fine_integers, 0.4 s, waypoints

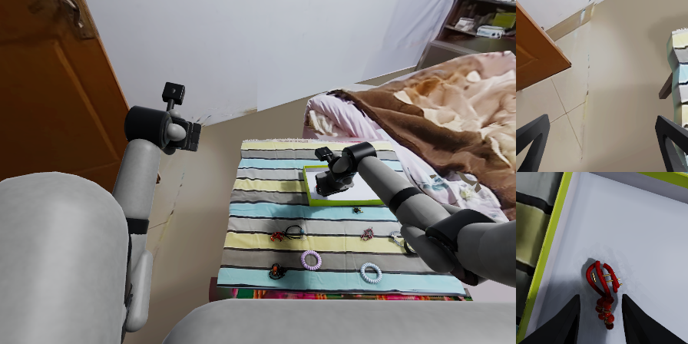R 596 -156 23, 35 14 -93, 34 -94 -2, 34. L 596 274 244, 75 12 -65, -2 -98 -21, 89. Base. Camera 66 59 659, 69 0 -72, 1 -100 1
59612,-15644,2297,-29607,-5203,-5711,3379,59626,27412,24352,-26904,1587,-12168,8910,0,0,0

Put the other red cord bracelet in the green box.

59084,-14657,5562,-29447,-5997,-5855,3438,59626,27413,24336,-26904,1601,-12165,8910,-17,-28,0
